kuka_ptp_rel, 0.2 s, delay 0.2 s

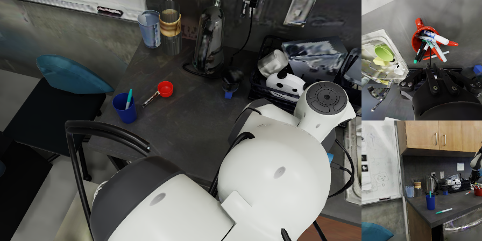R joints -16 -10 -12 -148 -8 161 -10, 469 -242 130, 34 -19 -92, 24 96 -11, 18. Camera 14 -17 836, 47 17 -86, 31 -95 -2

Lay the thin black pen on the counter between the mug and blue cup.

PTP_REL {A1 0.05, A2 1.08, A3 -0.03, A4 0.17, A5 0.41, A6 0.93, A7 -0.28}
